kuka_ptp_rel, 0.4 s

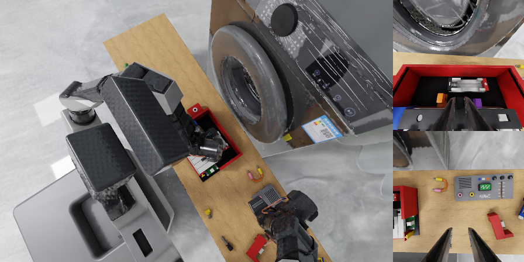R joints 5 91 -58 33 -1 6, 285 -314 491, 1 1 -100, -5 -100 -1, 21. L joints -59 130 -79 1 43 -43, 314 -18 408, 52 -1 -85, 1 -100 2, 9. Camera 186 -105 1167, 13 19 -97, 83 -56 0

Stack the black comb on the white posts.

R: GRIP(21.0)
L: PTP_REL {A1 0.23, A2 0.48, A3 0.25, A4 -0.79, A5 -0.13, A6 0.23}
L: GRIP(0.0)
